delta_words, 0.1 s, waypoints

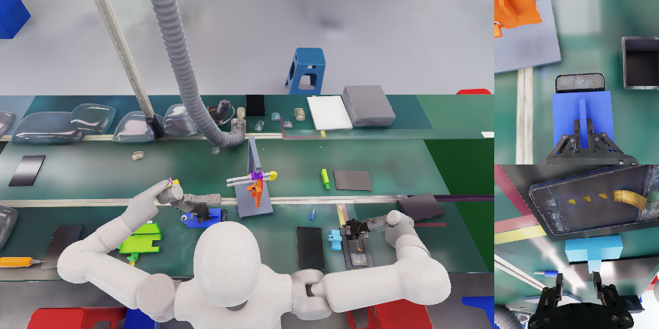R 471 1162 403, -49 86 13, -22 3 -98, 42. L -148 1093 442, 49 87 3, 4 1 -100, 8. Camera 1244, 1 84 55, 100 -2 0

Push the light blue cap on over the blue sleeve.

R left 3 down 3 near 21 tipnear 2 ccw 6 L down 1 near 1 tipnear 1 close 8
